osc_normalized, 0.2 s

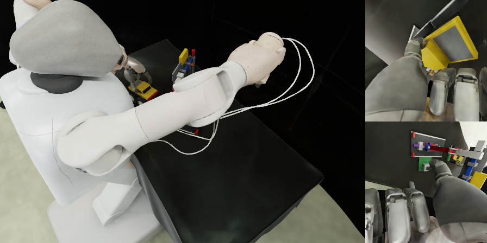R 566 -163 271, -49 13 -86, -87 -9 48, 57, tips -53 -64 202, -50 -132 201, -22 -78 97, -3 -80 91, 16 -85 80. L 335 214 112, -10 -26 -96, 96 23 -16, 64, tips -52 61 199, -51 139 199, -25 78 97, -3 80 93, 15 86 83. Camera -18 -594 950, 36 49 -79, 80 -61 -1

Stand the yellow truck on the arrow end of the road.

[0.000, 0.000, 0.000, 0.000, 0.000, 0.000, -0.25, 0.000, 0.000, 0.000, 0.000, 0.000, 0.000, 0.000, 0.000, 0.000, 0.000, 0.000, 0.000, 0.000, 0.000, 0.000, 0.008, -0.063, -0.001, 0.001, 0.001, 0.026, 0.07, 0.000, 0.000, 0.000, 0.000, 0.000, 0.000, 0.000, 0.000, 0.000, 0.000, 0.000, 0.000, 0.000, 0.000, 0.000]
